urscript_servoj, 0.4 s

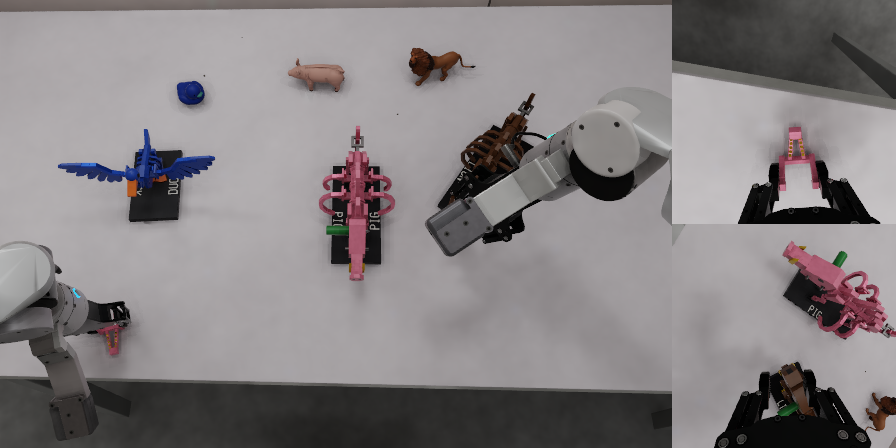R joints 115 47 -126 -98 28 -1 53, 460 -165 176, 11 35 -93, 80 53 29, 32. L joints -75 74 96 -106 32 -33 -63, 383 317 24, 16 3 -99, -21 98 -1, 35. Camera 156 -5 848, 41 0 -91, -3 -100 -1
servoj([2.0089, 0.8275, -2.1941, -1.7060, 0.4801, -0.0202, 0.9266]) # right
rq_move(142) # right
servoj([-1.3113, 1.2862, 1.6803, -1.8447, 0.5623, -0.5779, -1.1021]) # left
rq_move(133) # left

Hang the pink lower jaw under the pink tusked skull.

rq_move(139) # right
servoj([-1.3810, 1.3185, 1.6452, -1.8873, 0.4576, -0.6161, -1.2072]) # left
rq_move(255) # left
